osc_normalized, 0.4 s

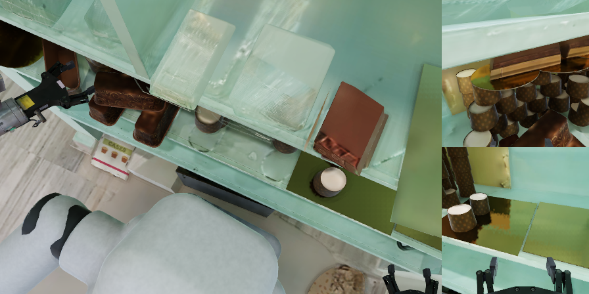R 226 -405 85, 90 35 -25, 36 -93 0, 70. L 262 439 186, 90 -35 -27, -38 -93 -5, 71. Camera 91 -7 929, 23 12 -97, 46 -89 0

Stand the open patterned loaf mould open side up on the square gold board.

[-0.024, -0.015, 0.003, 0.000, 0.004, -0.008, -1.00, 0.000, 0.000, 0.000, 0.000, 0.000, 0.000, -1.00]
